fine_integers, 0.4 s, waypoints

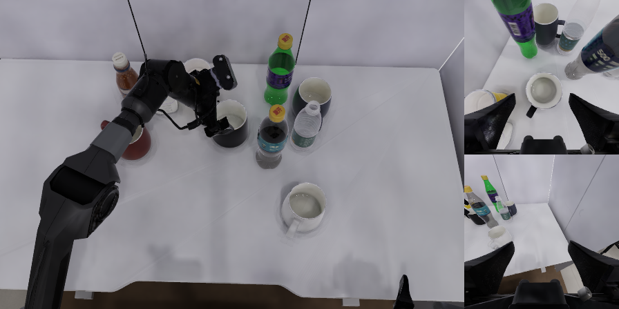R 96 -353 252, 85 -21 -49, -20 -98 7, 100. L 490 13 118, 18 -45 -87, -93 -36 -1, 100. Camera 17 -29 947, 40 1 -92, 4 -100 0
9635,-35262,25168,25678,-2019,14924,9980,49037,1349,11754,23082,-15873,6041,9980

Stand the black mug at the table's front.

9636,-35265,25171,25677,-2019,14924,9980,49357,-499,5394,23699,-15165,6046,9980
